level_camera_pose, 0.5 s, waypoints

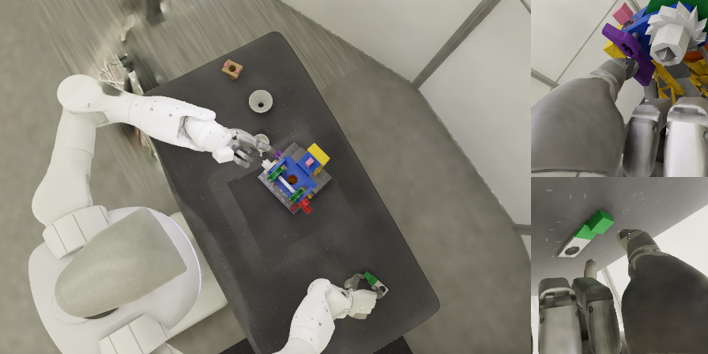R 331 1267 -153, 31 90 31, -74 2 68, 38, tips -51 -74 197, -47 -118 196, -23 -77 97, -4 -81 91, 15 -88 82. L 21 1060 239, 90 1 -43, 0 100 1, 18, tips -42 84 195, -41 110 194, -21 75 100, -1 76 94, 18 83 84. Camera 1322, 0 99 16, 100 0 0
R583817212531590531426502568038t500500500i500500500m500500500r500500500l500500500 L505765310590501457500600501018t500500500i500500500m500500500r500500500l500500500

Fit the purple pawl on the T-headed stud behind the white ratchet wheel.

R583817212531590531427502568040 L507765308590501457500600501000
